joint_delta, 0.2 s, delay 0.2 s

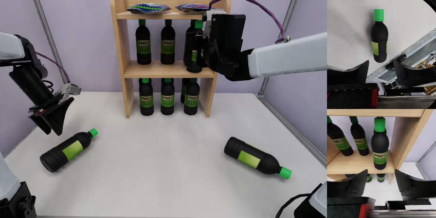R joints 31 89 65 23 30 0, 456 -129 304, 100 1 -2, 1 -100 2, 87. L joints 18 106 85 -80 20 48, 270 359 116, -5 -38 -92, -45 -82 36, 79. Camera -137 7 459, 84 0 -54, 0 -100 1

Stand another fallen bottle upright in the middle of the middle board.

R500504499476499500501 L500500500503500500501
